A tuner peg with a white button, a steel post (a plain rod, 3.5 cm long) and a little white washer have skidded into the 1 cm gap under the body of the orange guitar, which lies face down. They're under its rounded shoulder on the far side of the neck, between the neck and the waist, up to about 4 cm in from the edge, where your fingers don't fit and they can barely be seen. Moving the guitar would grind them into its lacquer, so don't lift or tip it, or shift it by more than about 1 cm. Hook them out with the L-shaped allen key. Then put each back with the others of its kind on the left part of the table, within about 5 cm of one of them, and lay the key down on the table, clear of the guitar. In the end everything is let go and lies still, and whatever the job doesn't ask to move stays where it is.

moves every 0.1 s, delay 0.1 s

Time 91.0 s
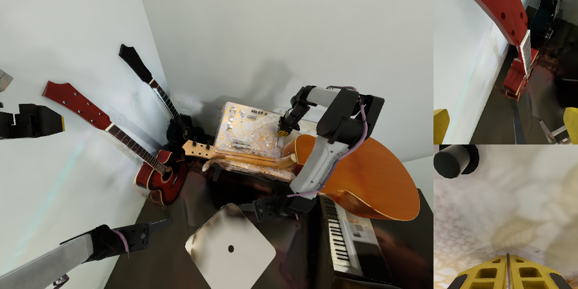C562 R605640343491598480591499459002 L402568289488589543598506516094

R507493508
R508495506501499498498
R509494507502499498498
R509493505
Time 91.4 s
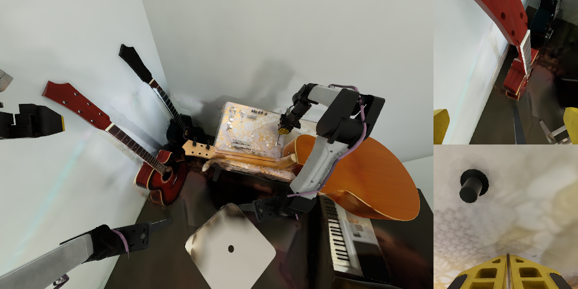C562 R607639345492598483591500459002 L402568289488589543598506516094

R510493506501499498498
R510493506502498498498
R507495502
R504496500
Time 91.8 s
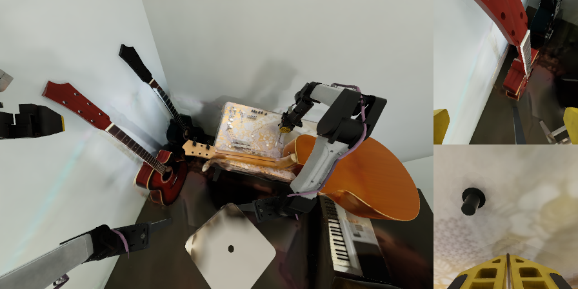C562 R609638347493599485591501459002 L402568289488589543598506516094

R503496500
R503496500
R503496500
R503496500
R502496500
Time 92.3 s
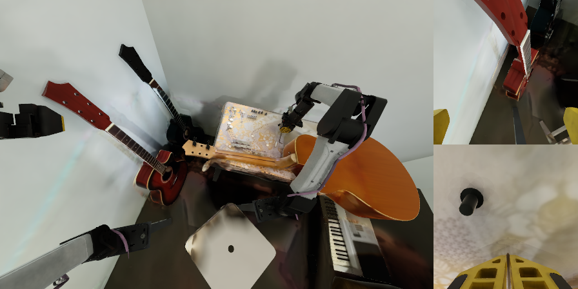C562 R609638347493599485591501460002 L402568289488589543598506516094

R502497500
R501499499
hold
hold
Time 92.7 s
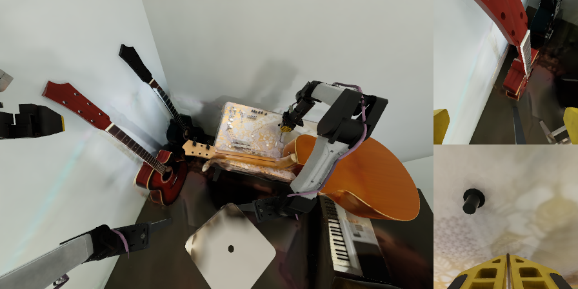C562 R609637347493599485592500460002 L402568289488589543598506516094

hold
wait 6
R504503498499501500498
R508506496497501501498
R513508492497501501498
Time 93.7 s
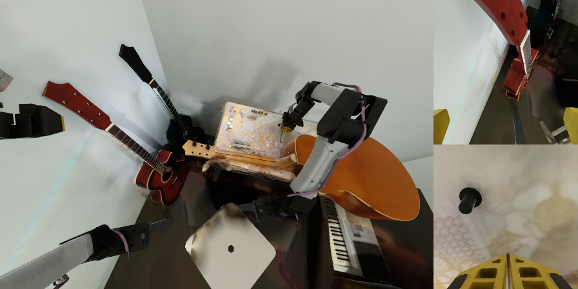C562 R610638347493598484592500460002 L402568289488589543598506516094

R517507488496501501498
R519504484497501501498
R518503482496500501498
R517504481496500502498
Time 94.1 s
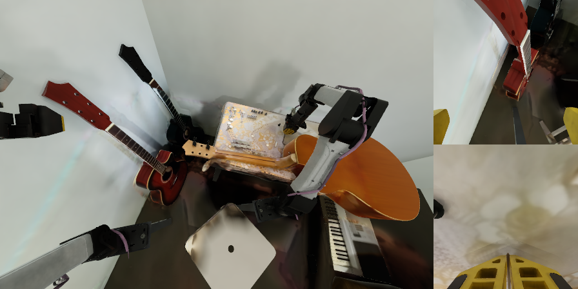C562 R616640345493598482591499458002 L402568289488589543598506516094

R516504480496500502498
R516504479496500502498
R516504479496501502498
R514503481496500502498
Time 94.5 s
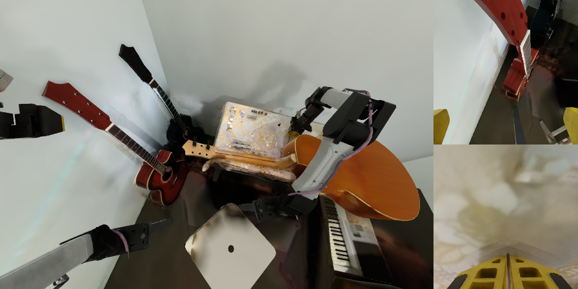C562 R622640340491598481590499457002 L402568289488589543598506516094

R511503483496500502498
R510503484496500502498
R509503484497499502498
R512503483497499501498
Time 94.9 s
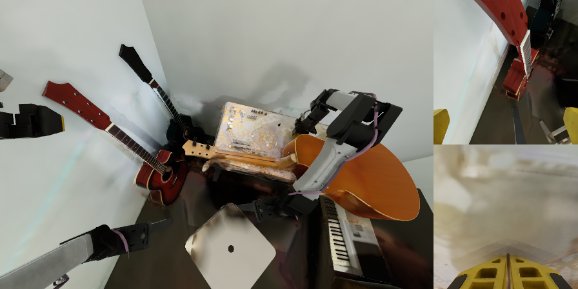C562 R626640337491597480590499456002 L402568289488589543598506516094

R514503482497498501498
R515502483498497501498
R515501485498495501498
R513501489500491501498
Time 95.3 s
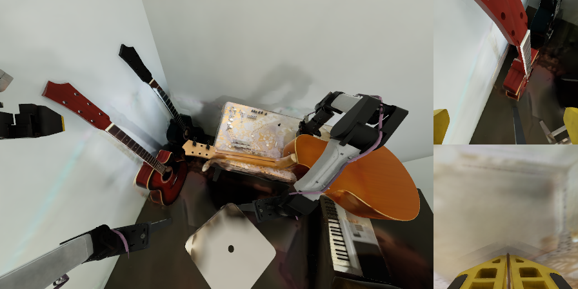C562 R632641334491597479590499457002 L402568289488589543598506516094

R512500494501487500498
R509498503503483499498
R507497511505481498498
R506495518507480498498
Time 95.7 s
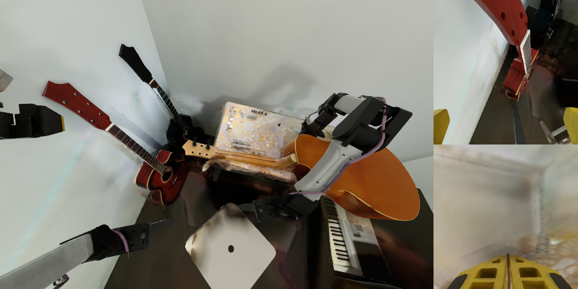C562 R634641333493597478595500469002 L402568289488589543598506516094

R504494523509479498498
R501494526509480498498
R498495527509480498498
R497494528510481498498
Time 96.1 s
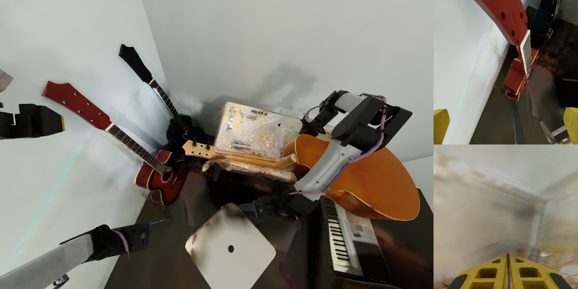C562 R635639339498599484599500487002 L402568289488589543598506516094

R497495527510483499498
R498496521508487499498
R498495520508490500498
R498495519508491500498
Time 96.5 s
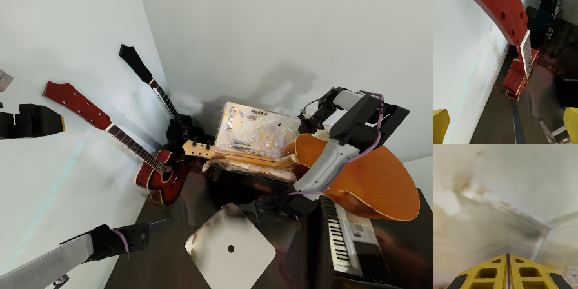C562 R635638343501599490600499501002 L402568289488589543598506516094

R497495519508492500498
R495496519508493501498
R495495519508494501498
R495495519509495501498
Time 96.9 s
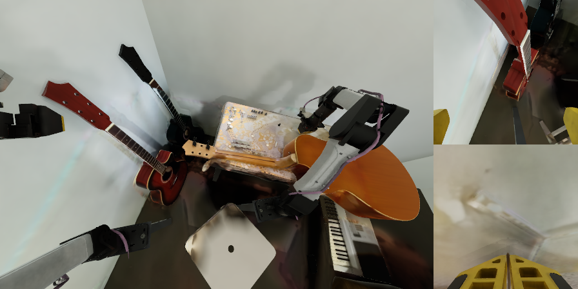C562 R635637346502600493600499507002 L402568289488589543598506516094

R495495519508495501498
R495495516507496501498
R495494514506497501498
R495495512505498501498
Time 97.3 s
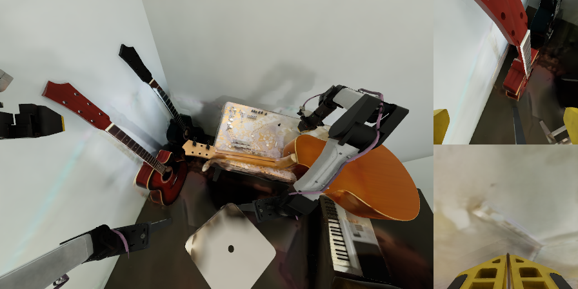C562 R635636348502600496600499510002 L402568289488589543598506516094

R496495510505499501498
R495496510505499502498
R495497509504499502498
R495497509504499501498
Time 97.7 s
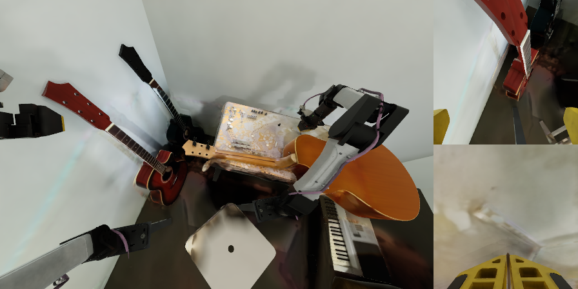C562 R635636349502600497600499510002 L402568289488589543598506516094

R495497509504499501498
R496498507503499501498
R497498506503499501498
R499498504
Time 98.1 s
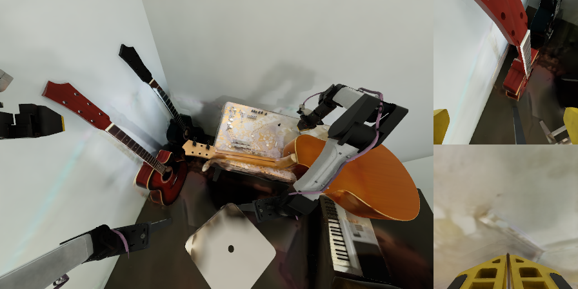C562 R634636350500600499599500510002 L402568289488589543598506516094

R500498502
R501498501
R501498500
R500498499
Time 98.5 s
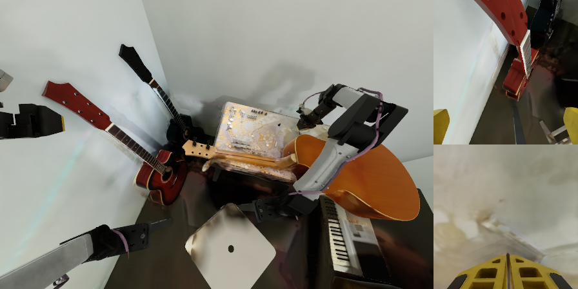C562 R634636351500600501599500511002 L402568289488589543598506516094

R500498499
R500498499
R500498499
R500498499
R500498499
R500498499
R500498499
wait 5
R489497500493496499498
R478497501486492498498
R465497501487488498498
R457508498488486499498
R455517488488486500498
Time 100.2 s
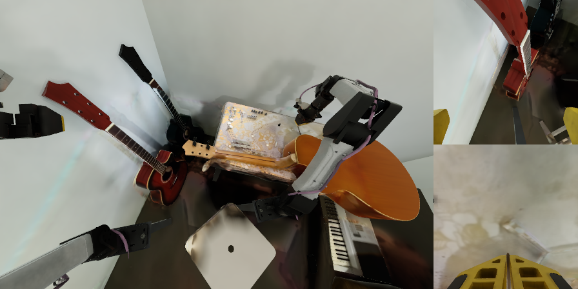C562 R624631355503600496598498522002 L402568289488589543598506516094

R459513489490486499498
R462504495495486498498
R464498501498486497498
R468500503498486496498
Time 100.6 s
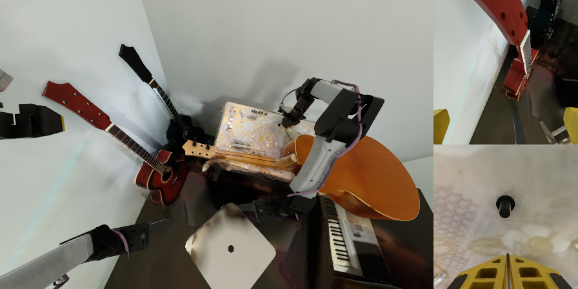C562 R608635352503599488593502537002 L402568289488589543598506516094

R474504505496488496498
R481508503495490496498
R486509502494492496498
R490511500493494496498
